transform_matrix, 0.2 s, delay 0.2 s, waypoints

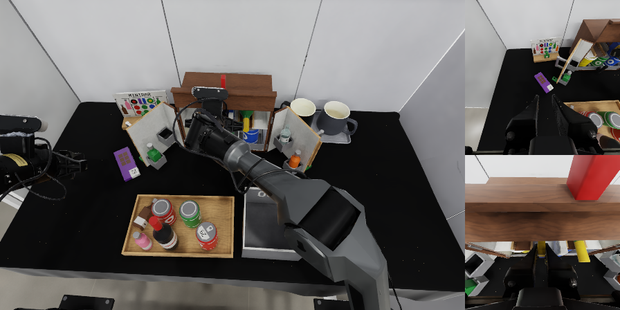R 473 0 154, 76 -5 -65, -5 -100 1, 12. L 296 297 222, 68 -2 -73, -3 -100 0, 23. Camera 21 -49 638, 57 1 -82, 2 -100 0
right matrix: 0.646 -0.053 0.761 0.473 -0.027 -0.999 -0.047 0.000 0.763 0.010 -0.647 0.154; gripper: 0.012
left matrix: 0.731 -0.030 0.681 0.296 -0.024 -1.000 -0.018 0.297 0.682 -0.003 -0.732 0.222; gripper: 0.023

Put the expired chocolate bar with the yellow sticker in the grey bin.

right matrix: 0.649 -0.044 0.760 0.437 -0.028 -0.999 -0.033 0.002 0.760 0.000 -0.650 0.155; gripper: 0.005
left matrix: 0.731 -0.021 0.682 0.296 -0.019 -1.000 -0.010 0.297 0.682 -0.005 -0.731 0.222; gripper: 0.024
